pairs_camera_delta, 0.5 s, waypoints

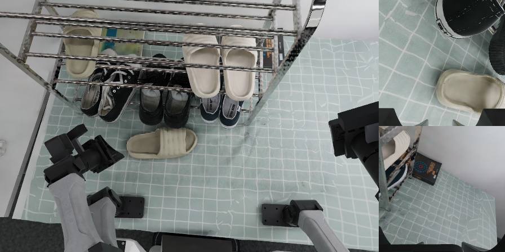R 376 8 591, 6 -61 79, 90 -31 -31, 56. L -242 112 842, 32 -24 92, 80 -46 -39, 35. Camera 915, 0 -30 -96

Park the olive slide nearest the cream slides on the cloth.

R: position x=+1 y=+5 z=-5 rotation rx=-1.1 ry=+1.4 rz=-1.5 grip=+1 | L: position x=+1 y=-1 z=+9 rotation rx=-0.1 ry=+3.8 rz=-4.6 grip=+1
